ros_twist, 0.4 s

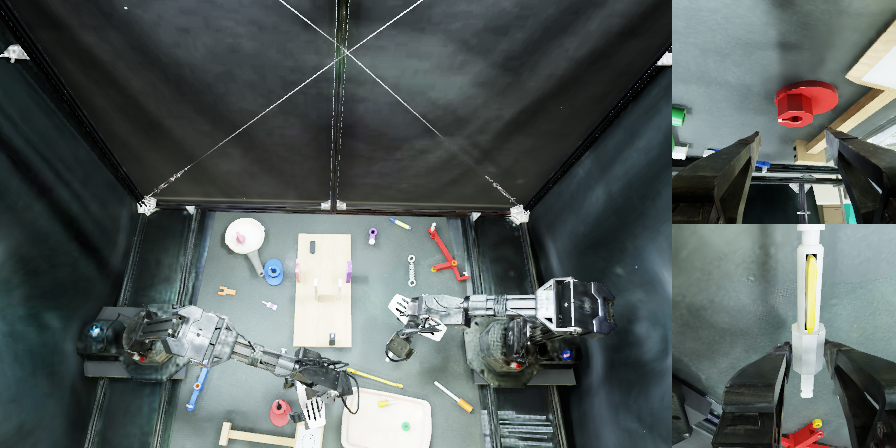R 61 -221 60, 5 -2 -100, 58 82 1, 22. L -148 106 59, -13 49 -86, -96 -27 0, 51. Camera -218 11 1249, 43 -1 -90, 2 -100 2

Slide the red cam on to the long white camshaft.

right_twist: {linear: {x: 0.000, y: 0.000, z: 0.000}, angular: {x: 0.00, y: 0.00, z: 0.00}}
right_gripper: {position: 0.000}
left_twist: {linear: {x: 0.003, y: 0.001, z: 0.007}, angular: {x: -0.01, y: 0.00, z: 0.00}}
left_gripper: {position: 0.052}
